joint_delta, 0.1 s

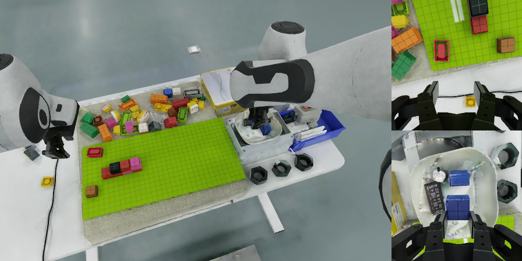R joints -5 13 -2 -123 3 136 42, 560 -309 169, 0 3 -100, -99 10 0, 29. L joints -3 18 4 -115 -1 137 59, 620 262 174, 7 1 -100, -97 22 -6, 49. Camera 150 0 809, 54 -15 -82, -27 -96 0

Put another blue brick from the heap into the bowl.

R495511505475509546462471 L500500500500500500500501
